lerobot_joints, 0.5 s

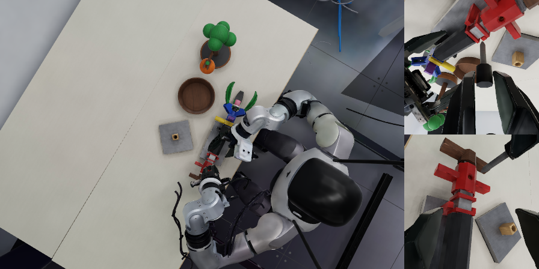R joints -42 -29 34 -35 -12 37 63, 234 51 127, 17 79 -58, 83 21 52, 68. L joints -63 70 -25 -15 10 -78 -75, 234 108 169, 28 -38 -88, 56 81 -17, 13. Camera 293 65 1083, 2 -3 -100, -83 -56 0
{"right_j1.pos": -42.1, "right_j2.pos": -29.4, "right_j3.pos": 34.4, "right_j4.pos": -34.8, "right_j5.pos": -12.4, "right_j6.pos": 36.6, "right_j7.pos": 62.5, "right_grip.pos": 84, "left_j1.pos": -62.8, "left_j2.pos": 70.4, "left_j3.pos": -24.7, "left_j4.pos": -14.8, "left_j5.pos": 10.2, "left_j6.pos": -77.7, "left_j7.pos": -74.6, "left_grip.pos": 16}

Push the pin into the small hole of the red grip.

{"right_j1.pos": -42.1, "right_j2.pos": -29.4, "right_j3.pos": 34.4, "right_j4.pos": -34.8, "right_j5.pos": -12.4, "right_j6.pos": 36.6, "right_j7.pos": 62.5, "right_grip.pos": 86, "left_j1.pos": -55.1, "left_j2.pos": 69.9, "left_j3.pos": -19.5, "left_j4.pos": -26.4, "left_j5.pos": 24.7, "left_j6.pos": -76.4, "left_j7.pos": -71.0, "left_grip.pos": 0}
